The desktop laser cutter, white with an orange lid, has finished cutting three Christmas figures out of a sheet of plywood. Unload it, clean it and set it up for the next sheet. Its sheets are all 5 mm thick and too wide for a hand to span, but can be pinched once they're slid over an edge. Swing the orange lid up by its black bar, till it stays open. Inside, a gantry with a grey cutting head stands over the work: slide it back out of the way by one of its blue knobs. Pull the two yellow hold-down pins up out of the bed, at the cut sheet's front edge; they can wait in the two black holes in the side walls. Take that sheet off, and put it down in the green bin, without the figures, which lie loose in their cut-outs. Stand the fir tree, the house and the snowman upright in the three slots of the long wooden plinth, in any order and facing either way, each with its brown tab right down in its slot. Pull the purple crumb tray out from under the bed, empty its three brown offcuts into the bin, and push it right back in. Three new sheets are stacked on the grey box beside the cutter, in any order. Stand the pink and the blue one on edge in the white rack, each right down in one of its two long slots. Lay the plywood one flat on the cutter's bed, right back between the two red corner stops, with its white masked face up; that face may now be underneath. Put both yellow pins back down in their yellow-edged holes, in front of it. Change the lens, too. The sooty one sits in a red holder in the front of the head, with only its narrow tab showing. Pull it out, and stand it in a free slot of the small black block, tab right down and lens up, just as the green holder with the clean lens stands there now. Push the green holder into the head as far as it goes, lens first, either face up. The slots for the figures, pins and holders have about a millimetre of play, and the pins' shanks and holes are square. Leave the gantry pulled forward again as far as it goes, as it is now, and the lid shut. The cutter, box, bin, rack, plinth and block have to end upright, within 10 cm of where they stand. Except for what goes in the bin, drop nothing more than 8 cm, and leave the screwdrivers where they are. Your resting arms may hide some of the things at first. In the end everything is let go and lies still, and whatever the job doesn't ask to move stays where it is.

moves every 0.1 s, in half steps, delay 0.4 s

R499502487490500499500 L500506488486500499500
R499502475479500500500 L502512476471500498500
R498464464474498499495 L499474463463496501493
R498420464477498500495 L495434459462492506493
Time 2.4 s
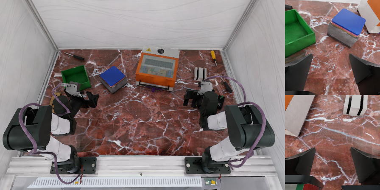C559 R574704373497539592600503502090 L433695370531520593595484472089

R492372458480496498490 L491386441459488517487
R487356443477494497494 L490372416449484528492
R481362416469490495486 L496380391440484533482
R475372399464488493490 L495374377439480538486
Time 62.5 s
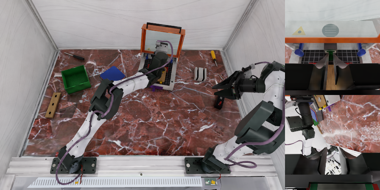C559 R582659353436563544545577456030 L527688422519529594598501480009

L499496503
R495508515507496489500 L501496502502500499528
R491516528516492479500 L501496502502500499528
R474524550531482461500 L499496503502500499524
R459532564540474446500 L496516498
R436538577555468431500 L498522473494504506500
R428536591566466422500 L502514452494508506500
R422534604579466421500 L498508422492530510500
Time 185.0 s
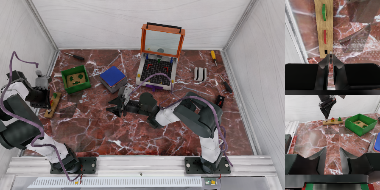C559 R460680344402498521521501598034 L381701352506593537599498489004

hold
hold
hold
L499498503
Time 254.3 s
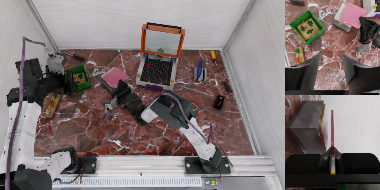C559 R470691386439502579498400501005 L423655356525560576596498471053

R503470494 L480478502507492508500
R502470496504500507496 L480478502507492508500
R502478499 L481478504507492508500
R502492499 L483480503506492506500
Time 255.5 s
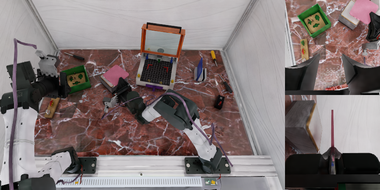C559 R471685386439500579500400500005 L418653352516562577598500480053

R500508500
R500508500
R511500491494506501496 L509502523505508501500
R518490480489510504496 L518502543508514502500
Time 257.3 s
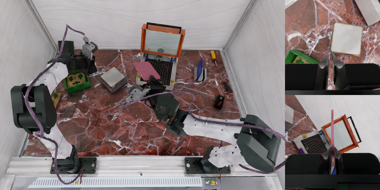C559 R509650363461498592547414519005 L441680398551562560578497437005

R644548529467510547496 L528540497505514497500
R643548534469510550496 L525548488502512496500
R642552549472512556496 L523550480498512497500
R642548560476516558496 L522546478496512498500
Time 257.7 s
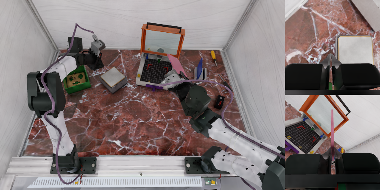C559 R546646368482500598573433514005 L448689413560559555568499427000

R626554584484520560496 L520532483496512498500
R611548602494524561496 L520524483499512498500
R564556618506524557496 L519524482499512498500
R530564631511524551496 L519524482498512497500
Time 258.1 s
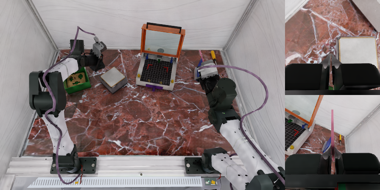C559 R573649373497505600587451505005 L449691414560557556567501426000

R506560624513522541496 L518522483496510498500
R497552618513520534496 L512516488497506499500
R499534589515516521496 L506508494
R502524566516510511496
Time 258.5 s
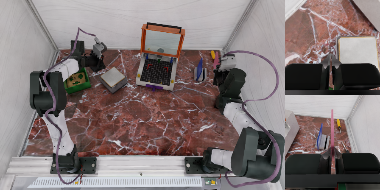C559 R595667387513521597598481491005 L449693413561557555566501425000

R502526538512506505496
R500530523505504501496
R498516517
R498506513
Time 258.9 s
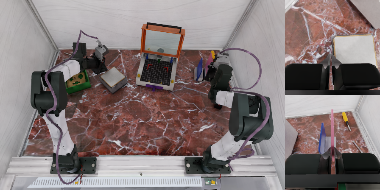C559 R595682401516525595599497484005 L451695411563557552564500423000

R498500508
R498500508
R497502506
R497504506
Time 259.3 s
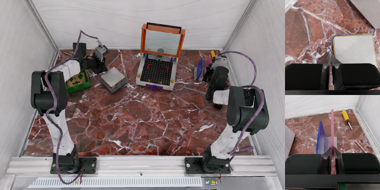C559 R595687404518524595598500481005 L452695411564557552563500423000

R497506506
R499504505
R500498504
R501492506
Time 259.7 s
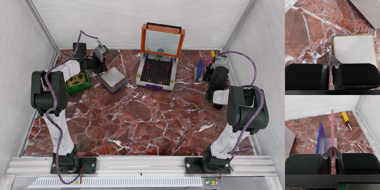C559 R595687404519523596598500481005 L452695411564557552563500423000

R501490506
R500490504
R499494503
hold
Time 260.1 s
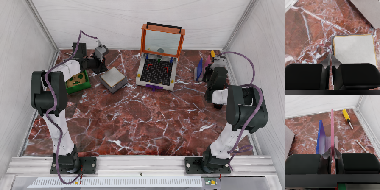C559 R595689404519524595598500481005 L452695411564557552563500423000

hold
R500506500 L498498501500500500540
R500514500497498499496 L498498501500500500540
R500522500496500500496 L498498501500500500540
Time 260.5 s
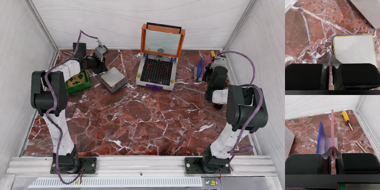C559 R595688405519523595598500481005 L452695411564557552563500423000

R501530497494500501496 L498498501500500500540
R501524497 L498498501500500500540
R501514497 L498498501500500500526
R500506500
R502504499
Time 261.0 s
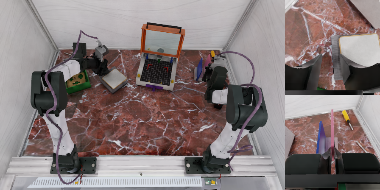C559 R595689405519524595598500481005 L452695411564557552563500423048

R501506497
R501506497
R501506497
R501506497
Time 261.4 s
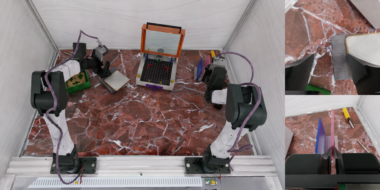C559 R595691405519525595598500481005 L452695411564557552563500423080

R501506497
R501504497
R501504497
hold
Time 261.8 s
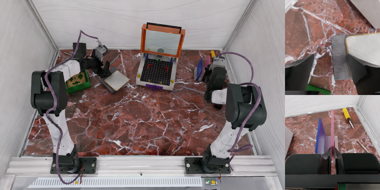C559 R595691405519525595598500481005 L452695411564557552563500423080

R501504497
R500510500 L501498502502500499470
R499516503502498499496 L499498503502500499470
R500530500500498500496 L499498503502500499479
R499540498497500499496
R499530494 L502484503504500500500
R496516493 L500470504507500500500
R500508493 L499448505512500500500
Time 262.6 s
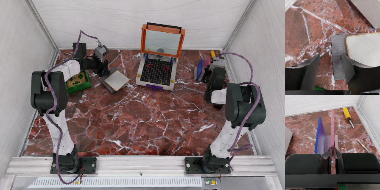C559 R595692405519525595598500481005 L452695411564557552563499423052

R500508493 L495428507518500499500
R500508493 L495418507519500501500
R499508491 L497416506521500500500
R500508493 L500434504516500500500
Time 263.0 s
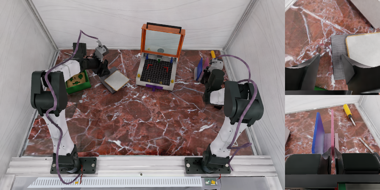C559 R595696406519525595598500481005 L452695411564557552563499423051

R499506494 L499456503512500500500
R500506496 L498472501507500500500
R500506496 L498476501507500500500
R500506496 L498476501507500500500
